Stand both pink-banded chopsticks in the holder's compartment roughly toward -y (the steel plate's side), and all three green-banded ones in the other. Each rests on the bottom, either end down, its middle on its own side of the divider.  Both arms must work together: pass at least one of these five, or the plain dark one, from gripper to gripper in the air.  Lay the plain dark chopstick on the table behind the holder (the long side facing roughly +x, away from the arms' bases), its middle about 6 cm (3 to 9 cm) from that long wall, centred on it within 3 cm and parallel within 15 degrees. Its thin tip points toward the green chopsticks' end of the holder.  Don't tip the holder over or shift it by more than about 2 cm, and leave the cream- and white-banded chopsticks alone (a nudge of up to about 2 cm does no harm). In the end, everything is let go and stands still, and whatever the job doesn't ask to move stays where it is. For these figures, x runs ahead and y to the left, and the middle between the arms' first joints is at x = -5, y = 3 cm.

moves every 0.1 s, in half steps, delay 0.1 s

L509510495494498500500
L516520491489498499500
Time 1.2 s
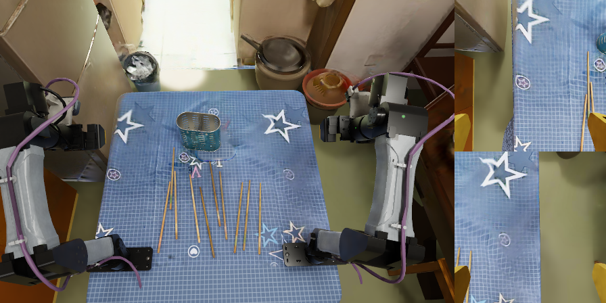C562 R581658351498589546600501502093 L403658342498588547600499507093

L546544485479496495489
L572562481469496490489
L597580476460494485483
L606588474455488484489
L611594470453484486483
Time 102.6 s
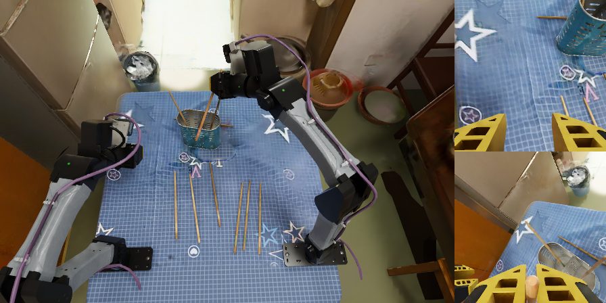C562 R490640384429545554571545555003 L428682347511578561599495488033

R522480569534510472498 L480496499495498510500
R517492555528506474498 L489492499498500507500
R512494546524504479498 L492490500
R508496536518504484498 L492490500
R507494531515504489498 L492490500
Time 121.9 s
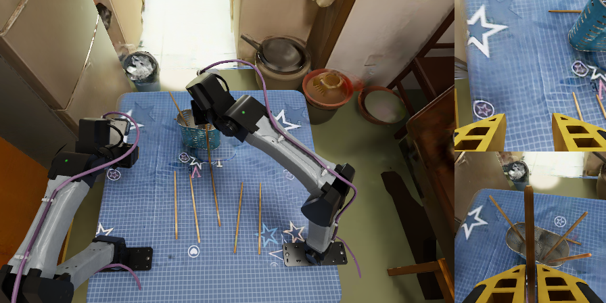C562 R480649373467558574594514531004 L426682346507580560599500489033

R389414601565490512498
R393428597562492512498
R402454586555494507498
R411470578548494505498
R426490564540496502498
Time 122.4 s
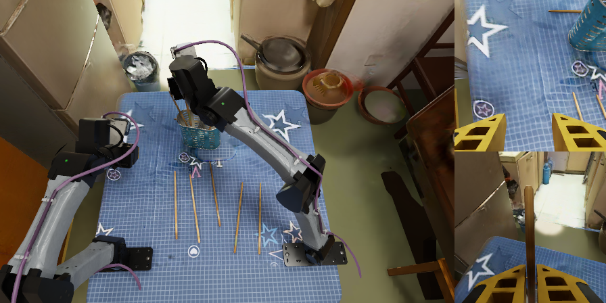C562 R465639388462533586592504539004 L426682346507580560599500489033

R436502555533496500498
R450506543525498501498
R459504535520498504498
R468500527515498505498
R472496520512498508498
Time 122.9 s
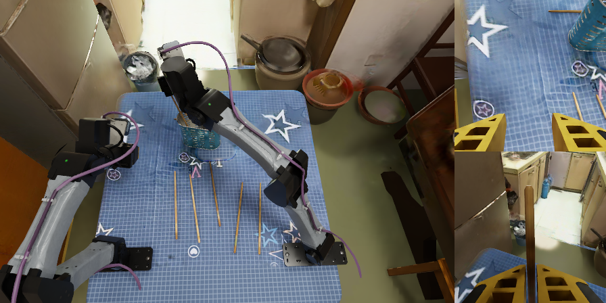C562 R459641394461527588591496541004 L426682346507580560599500489033

R474496519512498508498
R474500519511500509498
R475502520511500509498
R476504519510500508498
R477504516508498509498
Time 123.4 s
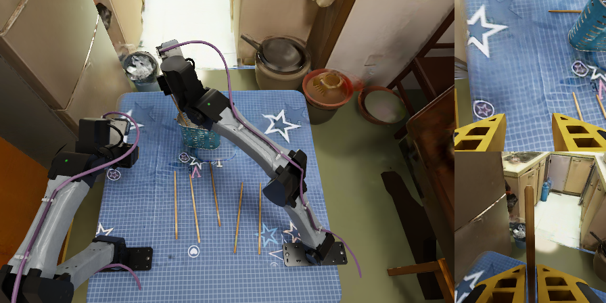C562 R458641395461525589591496541004 L426682346507580560599500489033

R482498510507498507498
R491486505507498507498
R496484501505500506498
R497488500
R499496499
